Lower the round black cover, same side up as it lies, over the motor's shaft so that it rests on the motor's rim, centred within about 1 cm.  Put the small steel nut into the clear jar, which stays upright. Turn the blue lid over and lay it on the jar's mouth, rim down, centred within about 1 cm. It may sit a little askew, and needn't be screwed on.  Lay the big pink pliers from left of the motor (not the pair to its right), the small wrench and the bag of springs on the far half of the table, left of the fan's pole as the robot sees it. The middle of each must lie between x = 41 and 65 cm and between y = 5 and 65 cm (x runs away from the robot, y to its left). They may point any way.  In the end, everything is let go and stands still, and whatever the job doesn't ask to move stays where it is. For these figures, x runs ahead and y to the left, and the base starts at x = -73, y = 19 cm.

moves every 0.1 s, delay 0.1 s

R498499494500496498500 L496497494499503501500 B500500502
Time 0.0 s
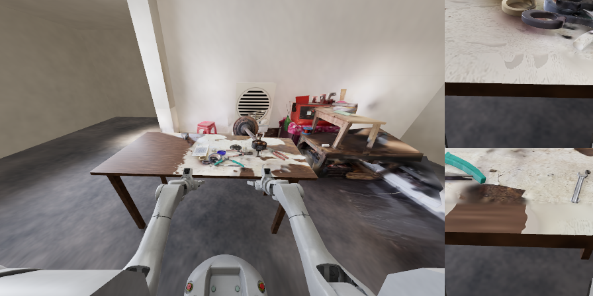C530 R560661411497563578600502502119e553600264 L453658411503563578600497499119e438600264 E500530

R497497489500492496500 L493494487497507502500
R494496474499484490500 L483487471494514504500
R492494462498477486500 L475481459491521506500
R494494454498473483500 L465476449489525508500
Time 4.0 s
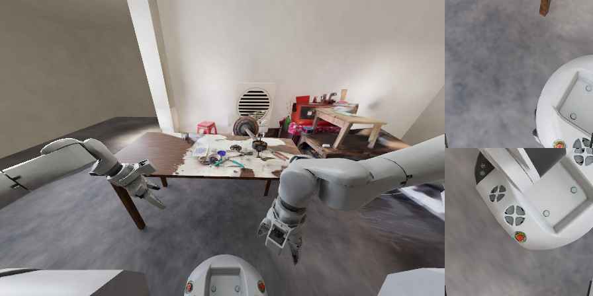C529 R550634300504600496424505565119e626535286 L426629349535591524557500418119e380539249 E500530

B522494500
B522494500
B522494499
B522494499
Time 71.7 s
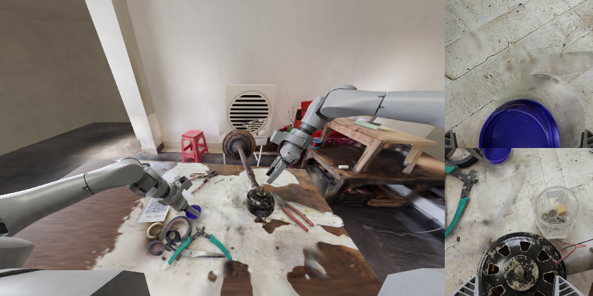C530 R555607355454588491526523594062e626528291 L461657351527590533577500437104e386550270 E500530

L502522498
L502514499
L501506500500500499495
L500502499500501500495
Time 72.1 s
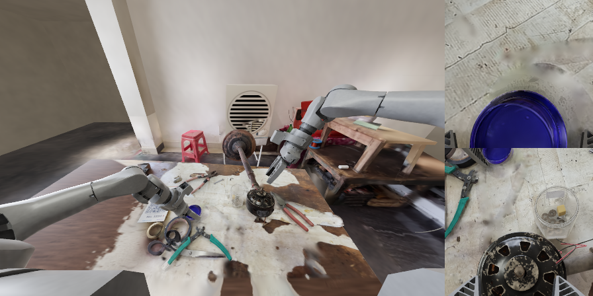C530 R555607355454588491526523594062e626528291 L461666351527590533577500437103e387554270 E500530

L499501500500500500494
L499500500499500500494
L499500500500500500494
L500500500500500500494
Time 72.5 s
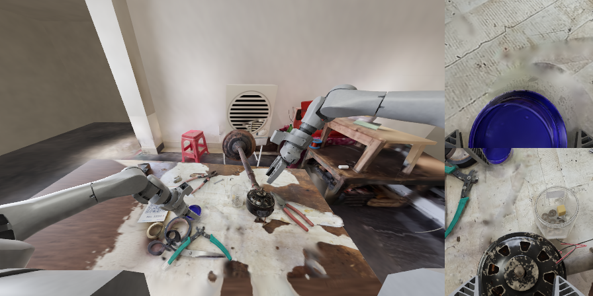C530 R555607355454588491526523594062e626528291 L461666351527590533577500436094e387554270 E500530

L500500499500500500494
L500500500500500500494
L500500500500500500494
L500500500500500500494
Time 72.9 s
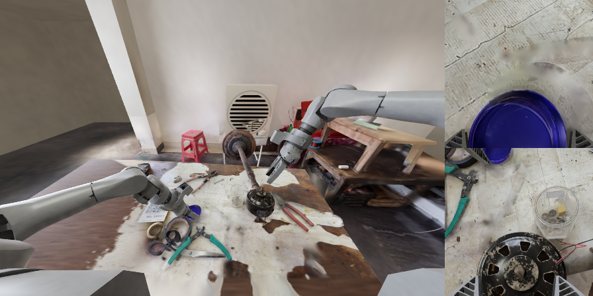C530 R555607355454588491526523594062e626528291 L461667351527590533577500436085e387554270 E500530

L500500500500500500494
L500500500500500500495
L500500500500500500507
hold
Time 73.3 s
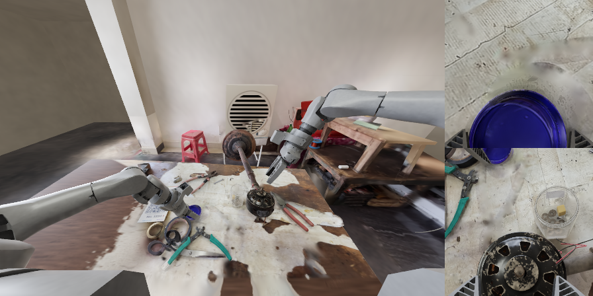C530 R555607355454588491526523594062e626528291 L461667351527590533577500436084e387554270 E500530

hold
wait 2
L500492500
L500484500
L505468501498499496500
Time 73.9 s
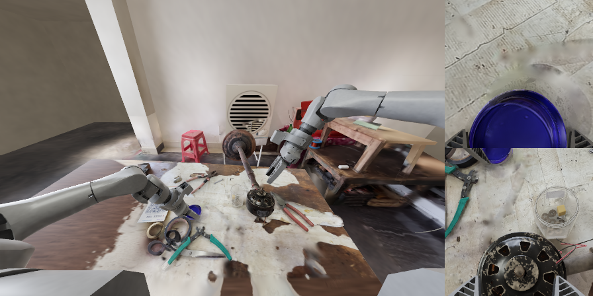C530 R555607355454588491526523594062e626528291 L461665351528590533577499437084e387553270 E500530

L511456502496497491500
L523455505492494482500
Re500492499 L533461504488492474500
Re500491499 L536463509488490470500
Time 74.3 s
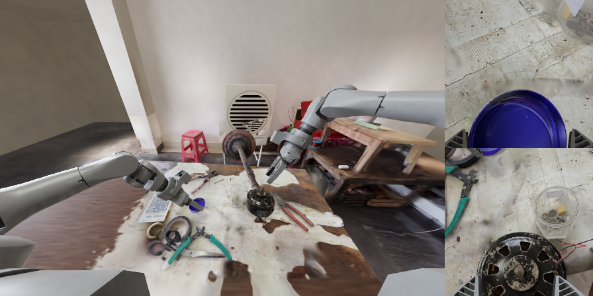C530 R555607355454588491526523594062e626528291 L468650351540587528579483441084e386548269 E500530

R499494505 L538464509487490469500
L537466507487490469500
L536466508487490468500e506525498
L533469506486490468500e508530498
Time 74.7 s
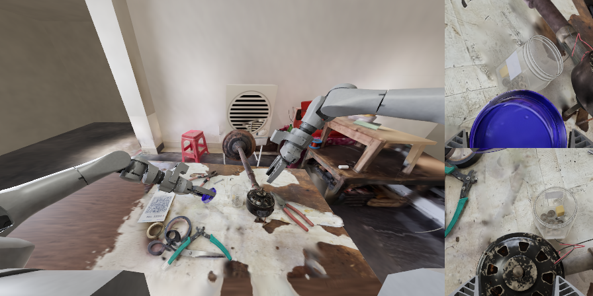C530 R555607356454589491526523594062e626526291 L484634354572566521568439458084e386550269 E500530

R500501498 L533473500485491468500
L528472503486490468500
Re500491499 L525471506486490468500
R494497503500501504510e500493499 L521473505485490469500
